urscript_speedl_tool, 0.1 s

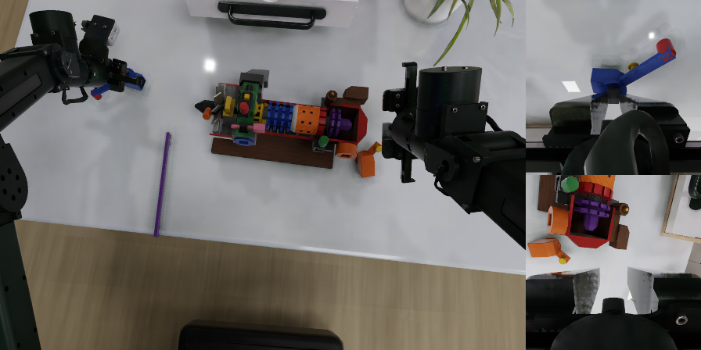R 201 562 239, -6 83 56, -8 -56 82, 28. L -296 715 396, 21 87 45, -95 7 30, 16. Camera 773, 0 97 24, 100 0 0

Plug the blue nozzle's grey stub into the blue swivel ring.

speedl(in_tool([0.000, 0.000, 0.000, 0.00, 0.00, 0.00]), a=5) # right
rq_move(169) # right
speedl(in_tool([-0.031, -0.001, -0.045, -0.01, -0.02, 0.01]), a=5) # left
rq_move(255) # left
